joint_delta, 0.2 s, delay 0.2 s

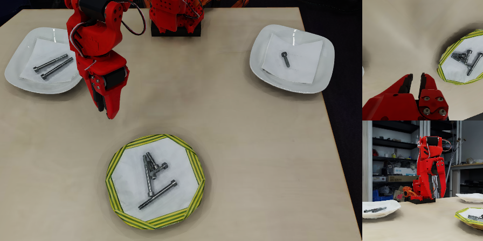R joints 25 7 6 59 73, 237 -99 71, 28 -13 -95, 68 72 10, 12. Camera 460 10 457, -47 0 -88, 0 100 0

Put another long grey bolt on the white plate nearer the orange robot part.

R389573430483364499
